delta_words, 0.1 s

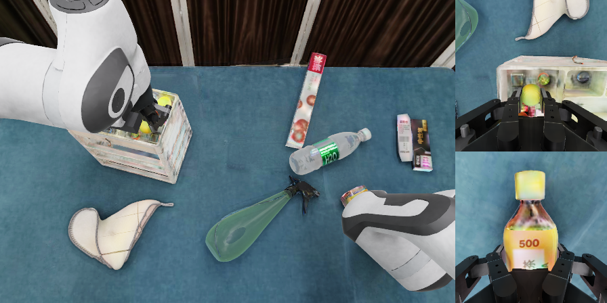R 362 833 123, -3 100 7, -90 0 -43, 64. L -170 618 310, 0 100 0, -97 0 25, 25. Camera 860, 0 93 37, 100 0 0

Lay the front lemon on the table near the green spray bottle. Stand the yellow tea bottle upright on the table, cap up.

R left 1 tipaway 0 close 41 L left 1 up 9 near 1 tipaway 0 close 25
